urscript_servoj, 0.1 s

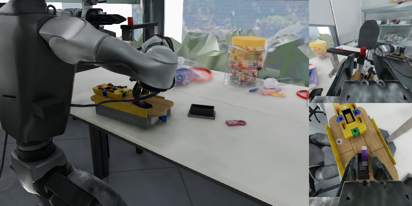R joints -44 -68 34 -27 43 49 45, 250 -92 81, 14 61 -78, 97 -25 -2, 26. L joints -55 67 -26 -44 -93 21 5, 240 -30 302, 38 -93 1, -93 -38 2, 41. Camera -289 -607 359, 71 59 -38, 64 -77 0
servoj([-0.7746, -1.1902, 0.5911, -0.4630, 0.7423, 0.8548, 0.7796]) # right
rq_move(177) # right
servoj([-0.9612, 1.1767, -0.4510, -0.7643, -1.6156, 0.3583, 0.0917]) # left
rq_move(134) # left

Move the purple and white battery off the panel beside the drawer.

servoj([-0.7768, -1.1887, 0.5928, -0.4630, 0.7417, 0.8578, 0.7785]) # right
rq_move(255) # right
rq_move(129) # left
